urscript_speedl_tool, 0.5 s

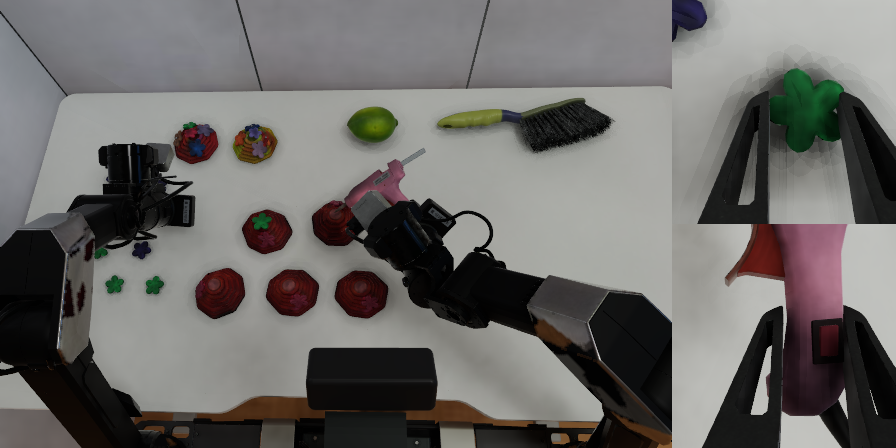R 70 739 358, -5 58 81, 66 -59 46, 24. L -318 826 420, 6 87 49, 99 0 -11, 28. Camera 846, -5 91 42, 100 5 0

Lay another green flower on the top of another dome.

speedl(in_tool([0.008, 0.008, -0.008, 0.00, 0.01, 0.01]), a=5) # right
rq_move(255) # right
speedl(in_tool([0.031, 0.068, -0.045, -0.07, -0.02, 0.10]), a=5) # left
rq_move(229) # left
